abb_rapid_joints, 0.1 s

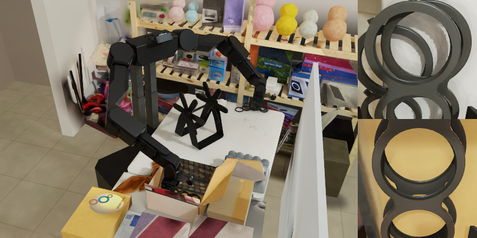R joints -58 32 87 -54 -74 4 63, 628 -263 22, 0 1 -100, 50 -87 -1, 77. L joints 17 -71 -50 67 94 24 -57, 372 616 29, -11 4 -99, 58 -81 -10, 77. Torso joints 80. Base. Camera 1570 -962 1233, -65 51 -56, 62 79 0
T_ROB_R: MoveAbsJ [-58.4,31.6,87.3,-54.5,-73.7,3.9,63.1], vmax, fine, tool0;
T_ROB_R: g_MoveTo 76.8;
T_ROB_L: MoveAbsJ [17.2,-70.8,-49.9,66.6,94.4,24.0,-57.1], vmax, fine, tool0;
T_ROB_L: g_MoveTo 77.2;
Set_torso [80.0];
Set_base [0.0,0.0,0.0];

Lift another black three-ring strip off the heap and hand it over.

T_ROB_R: g_MoveTo 78.2;
T_ROB_L: MoveAbsJ [17.2,-70.8,-49.9,66.4,94.4,23.6,-57.1], vmax, fine, tool0;
T_ROB_L: g_MoveTo 39.5;
